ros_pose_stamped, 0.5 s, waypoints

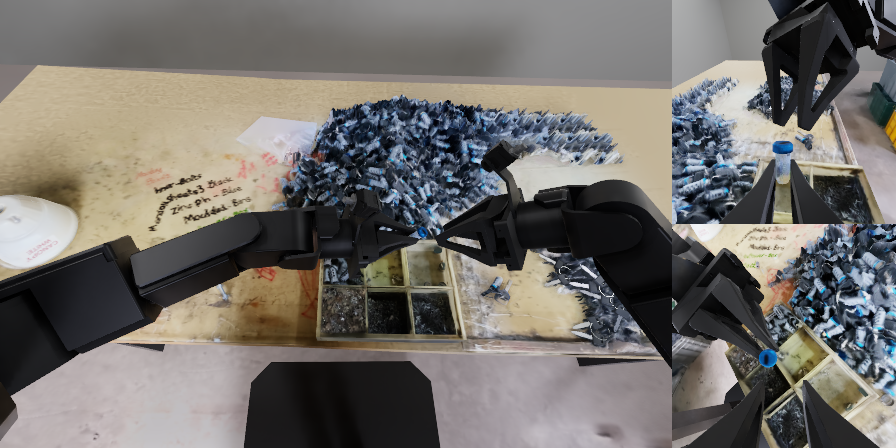R 407 -138 184, 22 71 -67, 72 -58 -37, 30. L 412 -86 166, 9 -98 -15, -100 -9 -2, 11. Base. Camera 216 25 559, 49 -1 -87, -1 -100 1
right_pose: {position: {x: 0.4074, y: -0.1380, z: 0.1844}, orientation: {x: -0.852, y: -0.331, z: -0.253, w: 0.318}}
right_gripper: {position: 0.0296}
left_pose: {position: {x: 0.4125, y: -0.0860, z: 0.1662}, orientation: {x: 0.555, y: -0.517, z: 0.485, w: 0.434}}
left_gripper: {position: 0.0107}
base: {forward: 0.0000, left: 0.0000, turn_left: 0.000}

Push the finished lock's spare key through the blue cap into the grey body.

right_pose: {position: {x: 0.3874, y: -0.1825, z: 0.1519}, orientation: {x: -0.767, y: -0.581, z: -0.167, w: 0.217}}
right_gripper: {position: 0.0251}
left_pose: {position: {x: 0.4300, y: -0.0618, z: 0.1812}, orientation: {x: 0.421, y: -0.617, z: 0.577, w: 0.330}}
left_gripper: {position: 0.0041}
base: {forward: 0.0000, left: -0.0001, turn_left: 0.000}
